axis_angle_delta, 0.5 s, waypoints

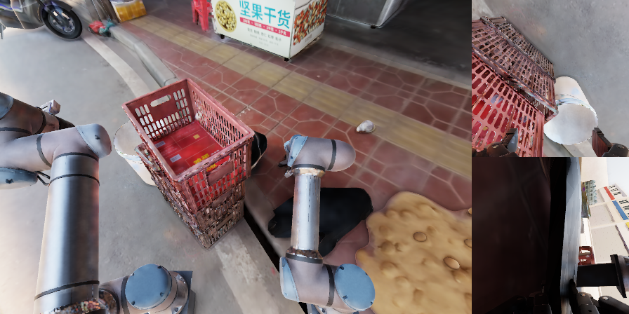R 484 -339 65, -92 -22 -32, -35 11 93, 25. L 374 513 609, 49 -3 -87, 4 100 -1, 87. Camera -112 32 1137, 63 2 -78, 1 -100 -2

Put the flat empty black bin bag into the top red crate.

right position: 1.1 0.9 12.0; rotation: -0.32 -0.64 -0.69 11.6; gripper: 0.0
